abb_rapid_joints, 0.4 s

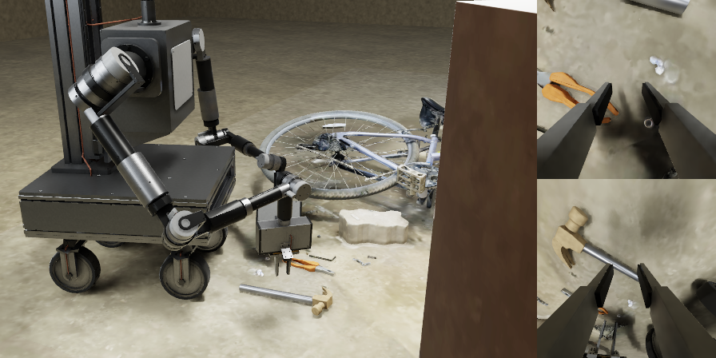R joints 131 -72 -136 -81 45 97 110, 410 -192 130, -3 10 -99, -94 -35 -1, 26. L joints -95 -82 144 -93 -26 65 37, 372 72 66, 2 -49 -87, -100 -5 0, 33. Camera 535 -1711 970, -10 93 -34, 99 11 0
T_ROB_R: MoveAbsJ [130.6,-72.4,-136.0,-80.8,45.2,97.2,110.3], vmax, fine, tool0;
T_ROB_R: g_MoveTo 26.2;
T_ROB_L: MoveAbsJ [-94.6,-81.6,144.3,-92.9,-25.7,64.8,37.4], vmax, fine, tool0;
T_ROB_L: g_MoveTo 32.9;

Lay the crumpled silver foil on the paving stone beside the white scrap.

T_ROB_R: MoveAbsJ [130.6,-72.2,-135.8,-80.5,45.3,97.3,110.3], vmax, fine, tool0;
T_ROB_R: g_MoveTo 26.7;
T_ROB_L: MoveAbsJ [-90.5,-81.1,146.6,-97.2,-25.1,66.9,43.1], vmax, fine, tool0;
T_ROB_L: g_MoveTo 35.1;
